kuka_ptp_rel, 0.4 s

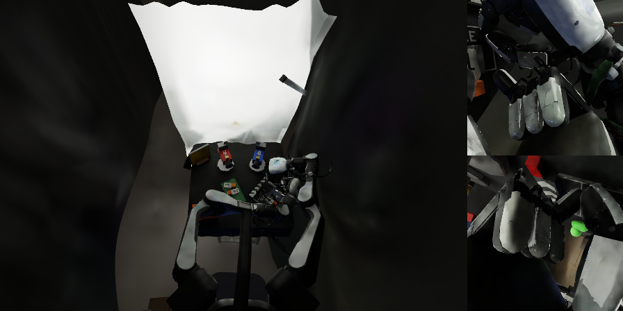R joints -37 -101 158 -82 98 11, 468 -176 15, -60 23 -76, -30 -95 -5, 0, tips 35 80 60, 34 57 66, 21 72 4, 37 72 -9, 51 70 -22. L joints 21 -128 83 94 56 13, 409 -194 51, 18 22 -96, 63 -78 -6, 26, tips 27 -99 81, 26 -46 83, 14 -73 20, 29 -74 7, 44 -78 -6. Camera -118 18 1182, 54 2 -84, 1 -100 -1

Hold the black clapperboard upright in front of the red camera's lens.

R: PTP_REL {A1 0.06, A2 -0.05, A3 0.00, A4 -0.04, A5 -0.06, A6 0.02}
L: PTP_REL {A1 0.72, A2 12.12, A3 -8.10, A4 0.42, A5 -18.80, A6 6.45}
L: GRIP(32.3)
